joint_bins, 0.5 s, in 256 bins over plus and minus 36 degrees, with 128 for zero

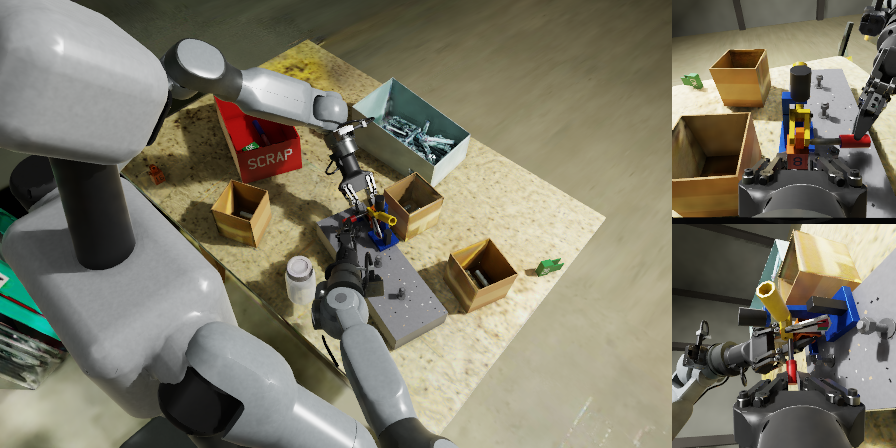R joints -26 33 -45 119 136 23 5, 484 14 115, 71 64 -28, -11 -29 -95, 14. L joints 148 69 -76 -54 -76 -20 59, 555 -1 79, -17 -76 -62, -97 24 -3, 27. Camera -48 -480 1045, 43 44 -79, 71 -70 0

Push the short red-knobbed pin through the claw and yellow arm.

129 128 129 125 130 124 127 0 128 128 128 128 128 128 128 0
